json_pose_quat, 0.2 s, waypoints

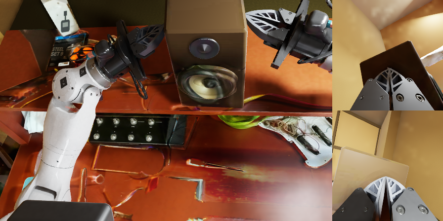R 490 -237 489, 36 91 22, 89 -40 20, 0. L 480 -66 486, 27 -86 43, -87 -41 -27, 0. Camera 8 -204 964, 49 20 -85, 10 -98 -17
{"right": {"position": [0.490, -0.237, 0.489], "rotation": [0.370, -0.476, -0.403, -0.689], "gripper": 0.000}, "left": {"position": [0.480, -0.066, 0.486], "rotation": [0.392, 0.378, -0.376, 0.750], "gripper": 0.000}}

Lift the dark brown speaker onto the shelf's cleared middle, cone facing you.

{"right": {"position": [0.509, -0.222, 0.495], "rotation": [0.367, -0.463, -0.422, -0.687]}, "left": {"position": [0.494, -0.076, 0.488], "rotation": [0.386, 0.375, -0.399, 0.743]}}
